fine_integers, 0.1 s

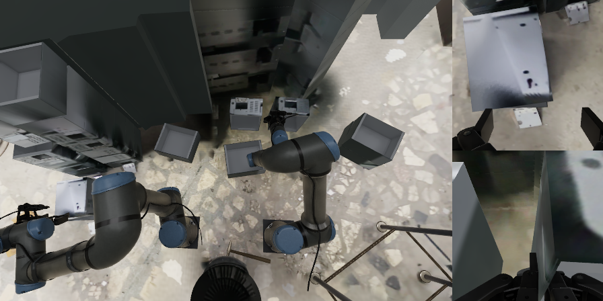R 690 -236 166, 76 0 -64, 0 -100 0, 4. L 60 794 365, 32 10 -94, 8 -99 -8, 87. Camera 76 -26 1376, 30 5 -95, 4 -100 -4
68961,-23582,16564,28481,-14,13240,441,5953,79404,36486,-30039,-1028,-5028,8741

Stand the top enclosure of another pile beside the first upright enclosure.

68971,-23575,15723,28500,3,13185,3786,5970,79407,36482,-30051,-1030,-5026,8746
